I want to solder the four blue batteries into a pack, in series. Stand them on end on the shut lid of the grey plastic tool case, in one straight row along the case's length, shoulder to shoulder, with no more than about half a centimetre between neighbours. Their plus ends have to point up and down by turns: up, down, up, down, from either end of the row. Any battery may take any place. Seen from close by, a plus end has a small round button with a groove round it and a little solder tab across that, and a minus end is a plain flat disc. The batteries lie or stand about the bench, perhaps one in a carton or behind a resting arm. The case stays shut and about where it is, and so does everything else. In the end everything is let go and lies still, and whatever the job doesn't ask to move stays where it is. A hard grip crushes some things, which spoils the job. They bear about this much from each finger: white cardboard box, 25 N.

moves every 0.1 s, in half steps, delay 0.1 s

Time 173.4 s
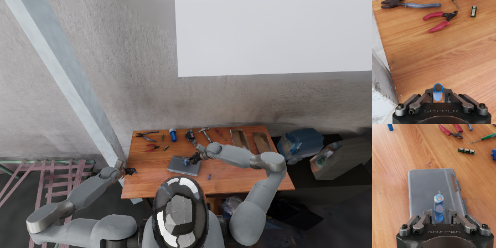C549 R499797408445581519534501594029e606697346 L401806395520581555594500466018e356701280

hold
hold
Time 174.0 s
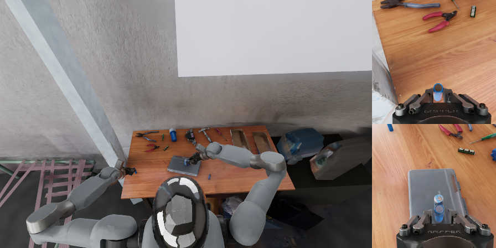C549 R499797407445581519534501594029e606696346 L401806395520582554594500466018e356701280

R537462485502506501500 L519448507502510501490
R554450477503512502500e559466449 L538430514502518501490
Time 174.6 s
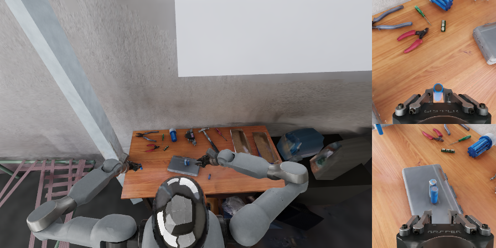C549 R516788401446576536552496585030e624693327 L418792397532582548584500445018e357702285

R575520424509542515507 L605486527501542498490
R576524422509542515505 L602492525502542501490
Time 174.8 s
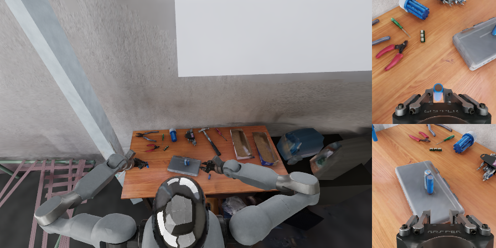C549 R524789395448571548565496576033e630694315 L430790399540582542574499432018e359706291

R576526425509540515506 L600496524502544501490
R579528424509538515500 L599496526500544500490
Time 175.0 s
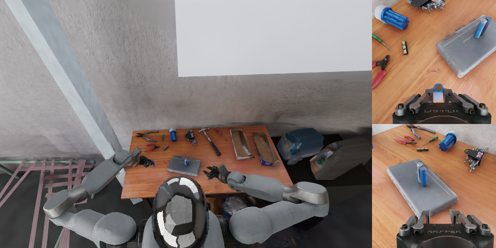C549 R532791389452565559576496565036e634695305 L441790401546582536562500421018e362709299

R574532433507530511506 L598498527500542500490
R566534437503524507500 L600498528500542500490
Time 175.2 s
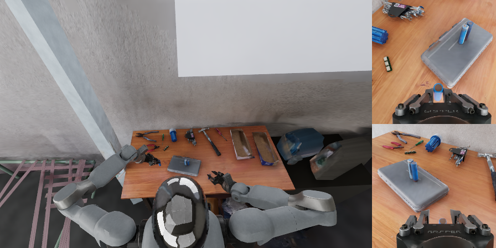C549 R539793382457560568584498555039e636694297 L452790403551582527547500412018e367711309

R540532466501516503500 L601498527500540500490
R516532486499508502500 L602498529502536501490
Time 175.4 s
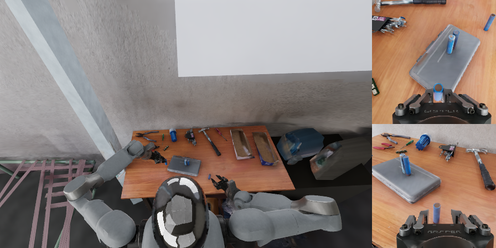C549 R545796377461558572588499548041e637694294 L464789405555581518533499406018e373712318

R503518499 L604502529502532501490
R503510499e501508494 L606504525500530500490
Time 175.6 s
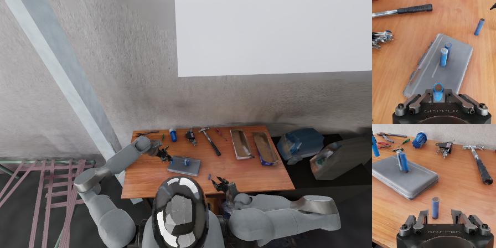C549 R546798377462557573589500546041e637695295 L475789407557581511520500402018e381712328

Re502506489 L576518518500518500490
L543530510
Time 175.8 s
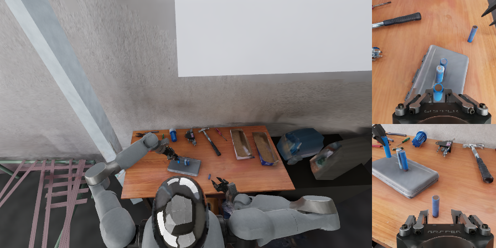C549 R546799377463558573589500546042e637696295 L487790409558581505510500400018e388713335

R504500500 L516532505
L512520500
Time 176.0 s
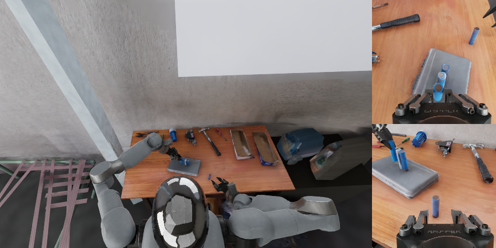C549 R546799377463558573589500546042e637696294 L490793409558581505509500400018e392714337

L502508504
L498502503
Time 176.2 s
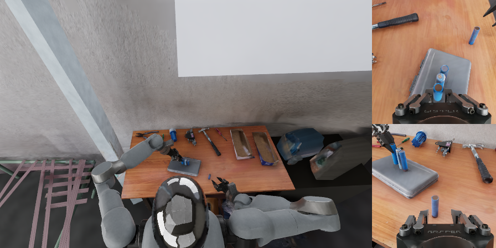C549 R546799377463558573589500546042e637696294 L492795409558581505509499400018e393715337

L496500502
L495500504
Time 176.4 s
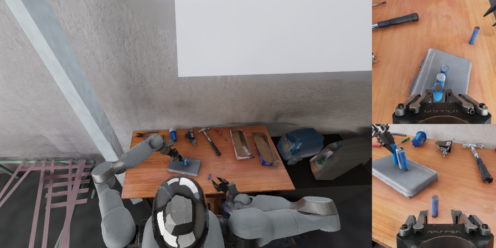C549 R546799377463558573589500546042e637696294 L492795409558581505509499400018e393715337

L495500504
L496500502
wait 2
